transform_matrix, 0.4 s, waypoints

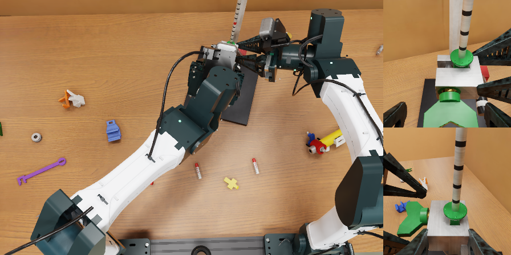R 430 -80 282, 27 93 -24, 96 -28 2, 35. L 402 -33 275, 87 -24 -43, -28 -96 -3, 67. Camera 34 43 928, 32 -1 -95, -3 -100 0
right matrix: 0.048 0.961 0.274 0.430 0.231 -0.277 0.933 -0.080 0.972 0.019 -0.235 0.282; gripper: 0.035
left matrix: 0.403 -0.279 0.872 0.402 -0.145 -0.960 -0.241 -0.033 0.904 -0.029 -0.427 0.275; gripper: 0.067

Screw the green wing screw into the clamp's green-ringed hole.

right matrix: 0.052 0.967 0.250 0.426 0.220 -0.255 0.941 -0.076 0.974 0.006 -0.226 0.282; gripper: 0.000
left matrix: 0.410 -0.243 0.879 0.394 0.026 -0.960 -0.278 -0.029 0.912 0.137 -0.388 0.276; gripper: 0.068
